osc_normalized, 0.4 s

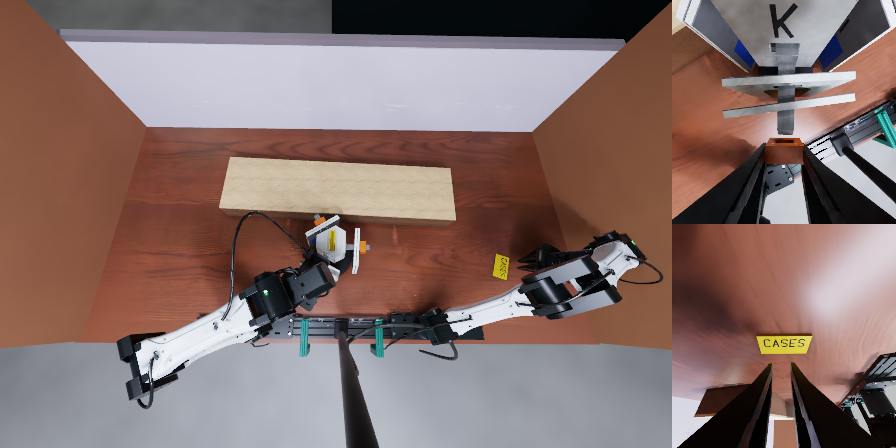R 193 -580 66, 10 34 -93, -95 30 1, 20. L 112 98 175, 29 -15 -95, -51 -86 -2, 31. Camera 23 32 896, 34 -1 -94, 1 -100 1

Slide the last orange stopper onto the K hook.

[0.000, 0.000, 0.000, 0.000, 0.000, 0.000, 0.60, -0.001, -0.002, 0.016, -0.010, -0.006, 0.001, 0.65]
